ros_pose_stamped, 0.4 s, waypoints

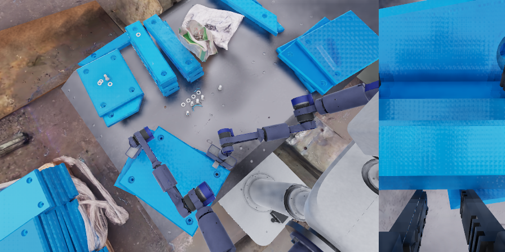R 274 126 106, -6 8 -99, 97 24 -4, 20. L 631 397 102, 13 5 -99, 25 -97 -1, 78. Camera 326 287 1196, 18 -16 -97, -67 -74 -1
right_pose: {position: {x: 0.2736, y: 0.1261, z: 0.1064}, orientation: {x: -0.615, y: -0.787, z: -0.014, w: 0.049}}
right_gripper: {position: 0.0204}
left_pose: {position: {x: 0.6308, y: 0.3970, z: 0.1016}, orientation: {x: -0.989, y: -0.128, z: -0.069, w: 0.015}}
left_gripper: {position: 0.0780}

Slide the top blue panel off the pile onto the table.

right_pose: {position: {x: 0.2462, y: 0.1305, z: 0.1094}, orientation: {x: -0.617, y: -0.785, z: -0.014, w: 0.049}}
right_gripper: {position: 0.0212}
left_pose: {position: {x: 0.6123, y: 0.3787, z: 0.1005}, orientation: {x: -0.994, y: -0.102, z: -0.037, w: 0.009}}
left_gripper: {position: 0.0773}
